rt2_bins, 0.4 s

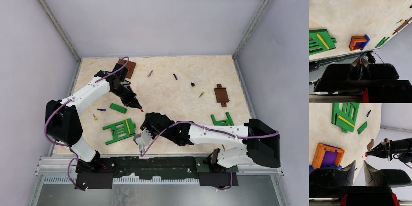R 205 33 147, 47 67 -58, 39 43 81, 26. L 272 80 141, 0 -50 -86, 49 -75 44, 4. Camera -108 -19 862, 48 3 -88, 0 -100 -3

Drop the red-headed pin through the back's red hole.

0 128 129 128 129 127 127 180 129 127 129 127 128 128 255
